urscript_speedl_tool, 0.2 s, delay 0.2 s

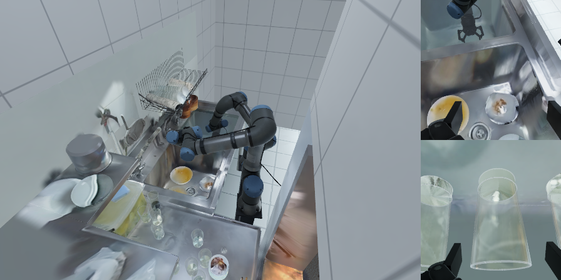R 23 1492 1579, -21 69 -69, 96 0 -29, 88. L -110 996 1088, 33 74 59, 87 1 -50, 87. Camera 1604, 0 66 76, 100 0 0

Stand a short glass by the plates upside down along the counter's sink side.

speedl(in_tool([0.004, 0.002, 0.010, 0.00, 0.00, 0.00]), a=5) # right
rq_move(0) # right
speedl(in_tool([0.000, 0.000, 0.000, 0.00, 0.00, 0.00]), a=5) # left
rq_move(0) # left
